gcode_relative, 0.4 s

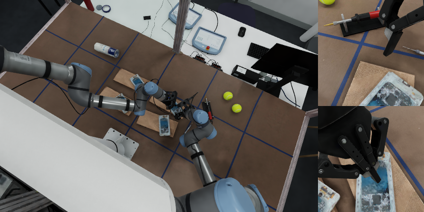R 482 -293 101, 20 37 -91, 89 -46 0, 87. L 510 -233 75, 15 -56 -81, -96 -27 1, 0. Camera 143 -292 1247, 25 13 -96, 48 -88 0

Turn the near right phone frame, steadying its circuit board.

T1 G91 G1 X0.1 Y-0.2 Z1.3 A0.0 B0.0 C0.0 S87.6
T2 G91 G1 X0.1 Y0.4 Z-0.2 A0.0 B0.0 C0.0 S0.4
